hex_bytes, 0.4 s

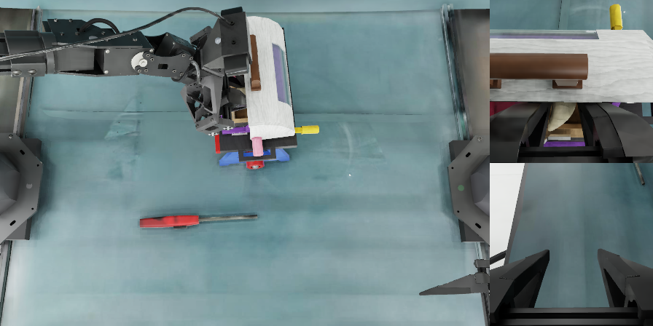R 271 645 -48, -89 46 0, 1 1 100, 44. L 4 626 280, 67 74 5, 9 -2 -100, 21. Camera 783, 0 97 26, 100 0 0

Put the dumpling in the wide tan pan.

8008008008008008004F17FA7FC809800800800B8E
